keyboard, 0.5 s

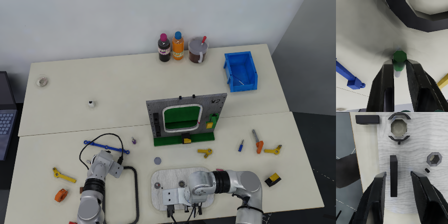R 40 941 117, -15 99 1, -8 -2 100, 28. L -309 1000 258, -41 90 15, -37 -2 -93, 13. Camera 1017, -2 90 44, 100 2 0

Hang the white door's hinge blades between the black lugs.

R> r1 L> x12
